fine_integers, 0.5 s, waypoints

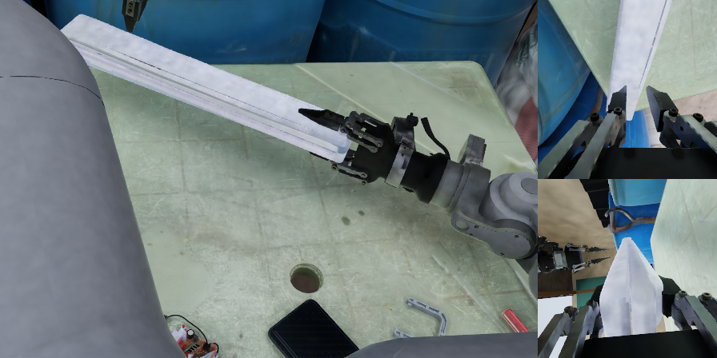R 546 8 116, 49 87 0, -1 0 -100, 46. L 661 231 192, 5 15 -99, -95 32 0, 24. Camera 0 197 700, 60 -18 -78, -11 -98 14
54554,763,11616,-15338,4145,-3925,4588,66107,23104,19198,-17491,24443,1410,2421

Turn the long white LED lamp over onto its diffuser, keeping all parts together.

56771,-2406,9906,-15744,3057,-2841,121,66904,24413,19152,-17620,24181,1523,2396
